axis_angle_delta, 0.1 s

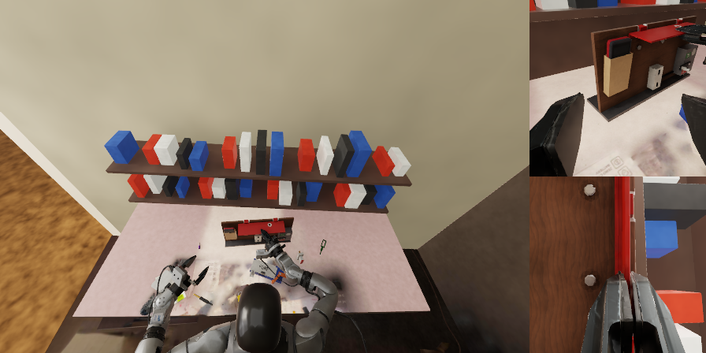R 397 19 172, 79 61 6, -7 -1 100, 3. L 235 264 180, 86 -52 -4, -52 -86 0, 69. Camera -69 12 1021, 70 1 -72, 4 -100 3

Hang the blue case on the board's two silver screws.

right position: -0.1 0.0 0.8; rotation: -0.15 0.99 0.00 4.4; gripper: 0.0
left position: 0.0 0.0 0.0; rotation: 0.23 -0.64 -0.74 0.1; gripper: 6.9
